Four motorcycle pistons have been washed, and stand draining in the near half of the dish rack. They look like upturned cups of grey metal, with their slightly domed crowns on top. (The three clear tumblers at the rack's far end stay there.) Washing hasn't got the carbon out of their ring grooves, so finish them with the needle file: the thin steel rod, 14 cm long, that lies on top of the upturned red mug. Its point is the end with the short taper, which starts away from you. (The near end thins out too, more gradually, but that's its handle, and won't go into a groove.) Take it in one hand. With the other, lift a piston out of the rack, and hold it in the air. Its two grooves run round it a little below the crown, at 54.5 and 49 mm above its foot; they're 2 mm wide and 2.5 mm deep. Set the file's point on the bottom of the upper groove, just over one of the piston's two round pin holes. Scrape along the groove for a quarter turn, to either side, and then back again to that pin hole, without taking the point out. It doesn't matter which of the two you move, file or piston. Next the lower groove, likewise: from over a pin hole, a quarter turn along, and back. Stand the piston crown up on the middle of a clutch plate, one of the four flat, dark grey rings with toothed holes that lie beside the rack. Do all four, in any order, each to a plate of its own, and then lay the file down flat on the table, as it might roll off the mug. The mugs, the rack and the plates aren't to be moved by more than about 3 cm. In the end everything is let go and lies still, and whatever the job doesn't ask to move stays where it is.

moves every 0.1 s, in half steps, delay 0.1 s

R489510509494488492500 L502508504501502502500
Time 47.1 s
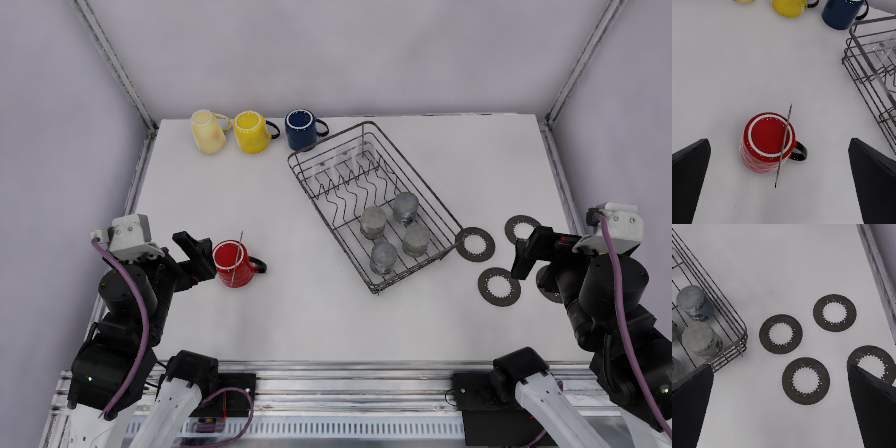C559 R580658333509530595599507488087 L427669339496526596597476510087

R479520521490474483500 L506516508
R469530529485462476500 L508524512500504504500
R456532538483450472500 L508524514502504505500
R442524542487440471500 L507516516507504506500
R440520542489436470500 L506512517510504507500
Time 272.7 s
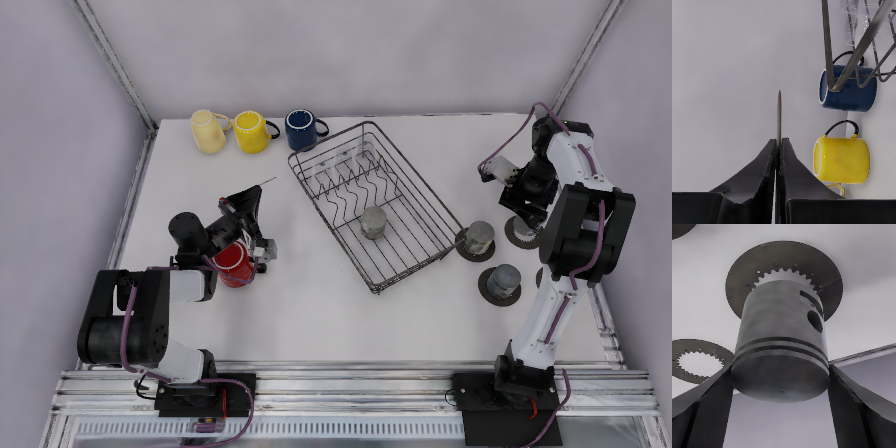C559 R608722383499600499547501588058 L453693386573502569508599489002

R505504496
hold
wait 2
R503508501
R503514501
R503520503
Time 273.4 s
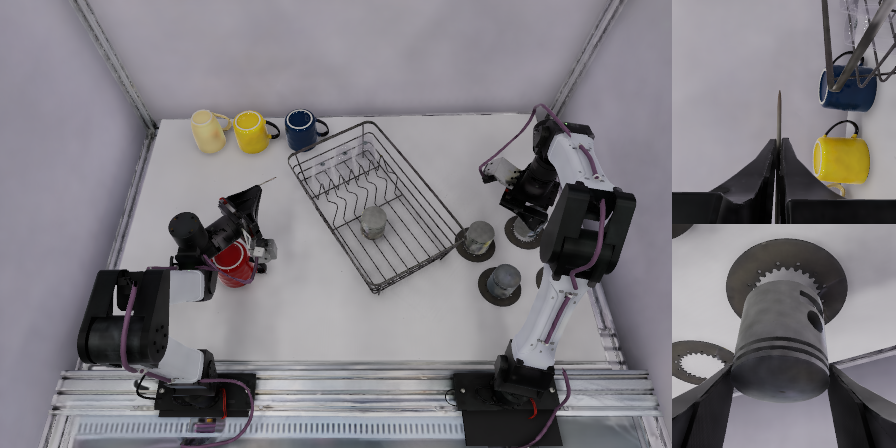C559 R608724382499600498548502588058 L453693386573502569508599489002

R503518503
R504516505
R503516503
R502512504
R501512502
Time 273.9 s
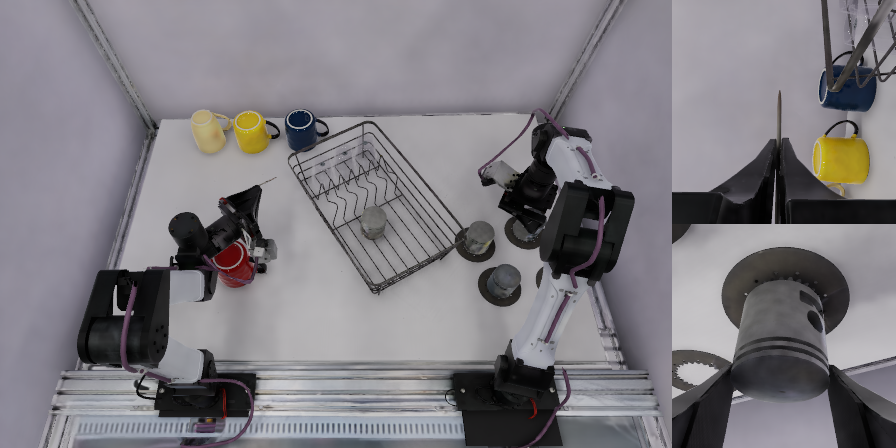C559 R608727382499600498548502587058 L453693386573502569508599489002

R502512504
R502510504
R501508502
R501504502
R500504500
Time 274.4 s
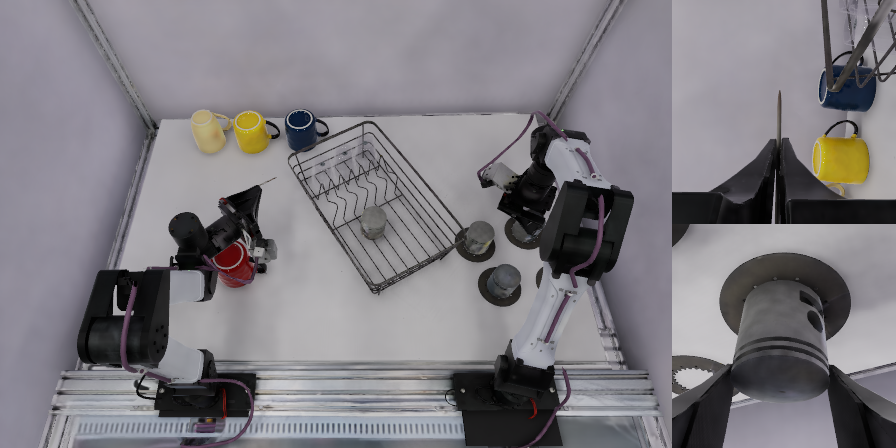C559 R609728382499600498549502587058 L453693386573502569508599489002

R500504500
R500504500
R500504500
R499504498
R499504498
R499504498
R499504498
R499504498
R499504498
R499504498
hold
R499504498500500500519
R499504498500500500519
R499504498500498500518
R502496504
R501490508
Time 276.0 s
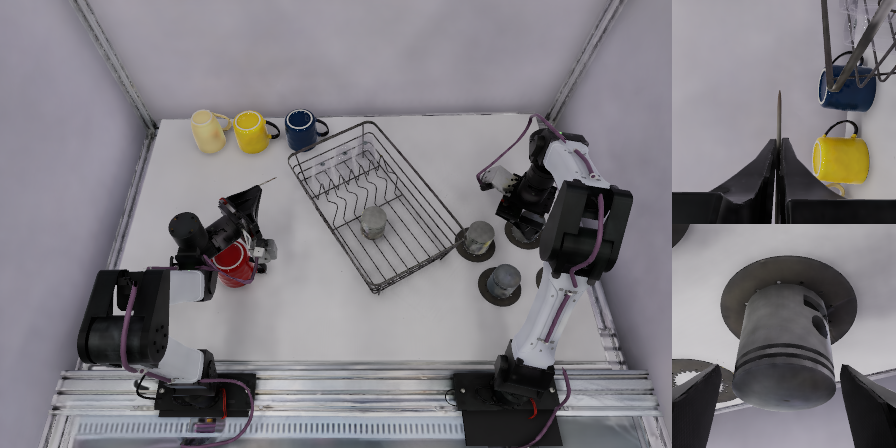C559 R609730382499600497548503587076 L453693386573502569508599489002

R501490506
R501490506
R501442506502506499500
R501394506502512499500
R500354504504528498500
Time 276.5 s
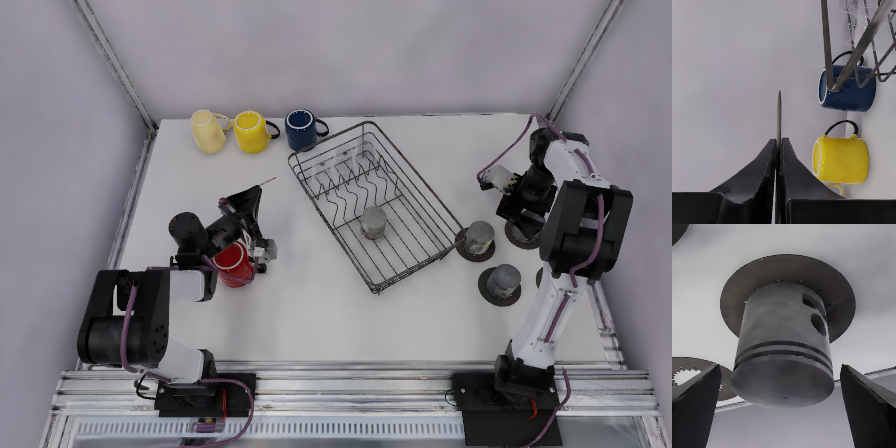C559 R609727383500600498548502588076 L453693386573502569508599489002

R497344493499544498500
R463378473492556501500
R432412461486562504500
R403462456481558506500
R389488462483552506500
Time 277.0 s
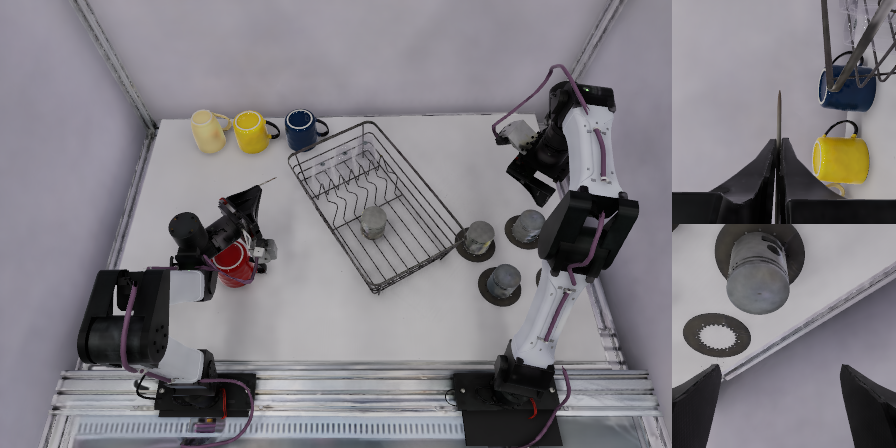C559 R607702387502600506567495574076 L453693386573502569508599489002

R389498473486548504500
R419498482492540501500
R423500484495540502500
R417500487496540502500
R406500490498542501500
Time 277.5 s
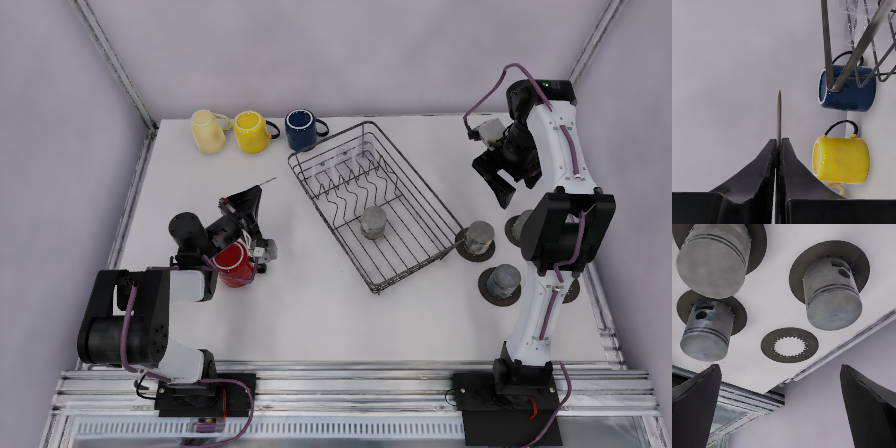C559 R589701384501600500581499559076 L453693386573502569508599489002

R418502489498534501500
R414502490498534501500
R417502491496538502500
R408502491496542502500
R422502493498536501500
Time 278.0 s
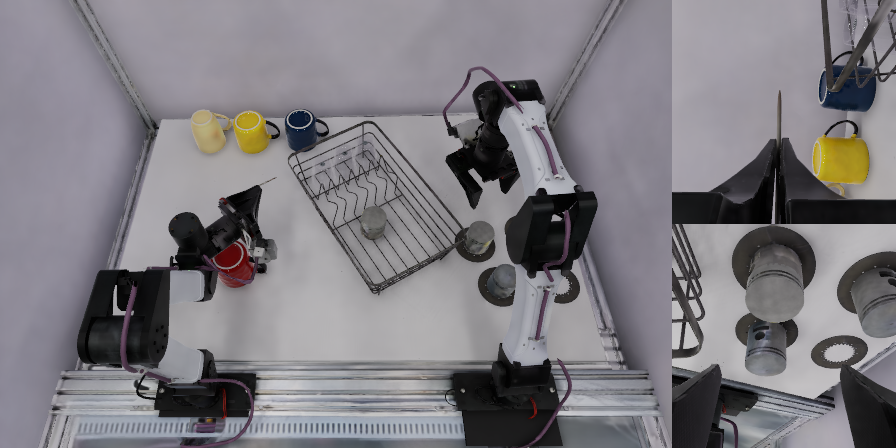C559 R574701383501600500590500544076 L453693386573502569508599489002

R416498494500536500500
R414494495503538501500
R404494497503542503500
R424496497503534501500
R419496495503534503500
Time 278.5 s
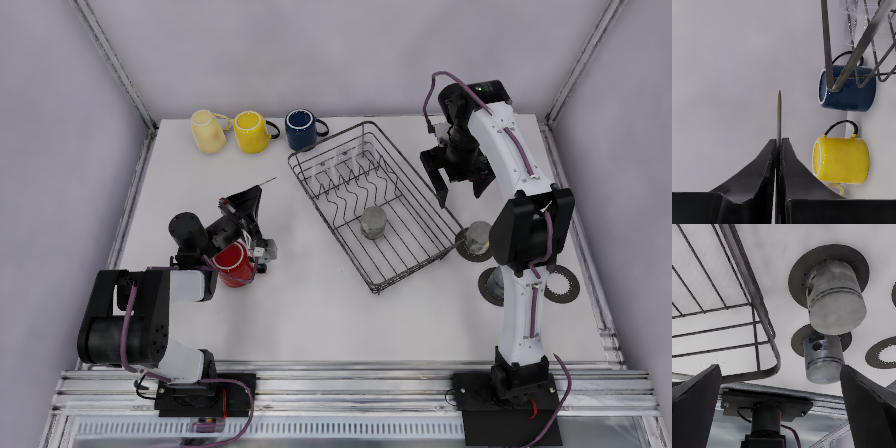C559 R558702382501600500596499528076 L453693386573502569508599489002

R417496496503536503500
R406494496506540504500
R425496499504534505500
R419498495505534506500
R416496498506536508500
